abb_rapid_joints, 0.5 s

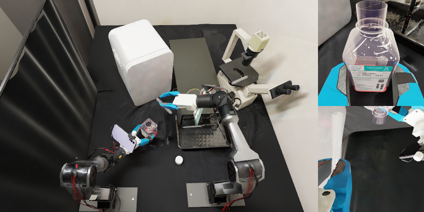R joints 6 88 -80 54 65 -120, 383 -16 285, 32 78 -54, -92 39 1, 10. L joints -2 89 -9 45 -54 124, 324 67 65, 66 -63 -42, -69 -72 1, 80. Camera -93 9 1052, 51 -1 -86, -4 -100 -1
T_ROB_R: MoveAbsJ [6.1,87.6,-79.9,53.9,64.5,-119.7], vmax, fine, tool0;
T_ROB_R: g_MoveTo 10.4;
T_ROB_L: MoveAbsJ [-2.2,88.9,-8.6,44.7,-54.2,124.2], vmax, fine, tool0;
T_ROB_L: g_MoveTo 79.5;

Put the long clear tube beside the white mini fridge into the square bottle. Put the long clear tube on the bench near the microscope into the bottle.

T_ROB_R: g_MoveTo 7.3;
T_ROB_L: MoveAbsJ [-2.6,86.1,-14.2,52.4,-54.4,101.5], vmax, fine, tool0;
T_ROB_L: g_MoveTo 38.9;
